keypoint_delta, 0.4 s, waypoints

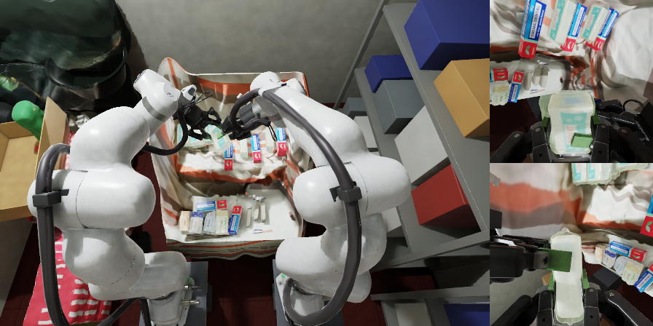R -85 854 567, -79 59 -19, 59 80 3, 34. L -109 865 591, 65 75 -12, 72 -55 42, 53. Camera 1125, 0 88 47, 100 0 0

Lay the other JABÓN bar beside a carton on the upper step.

R501500502520527499480473497 L499498500521484513478517488
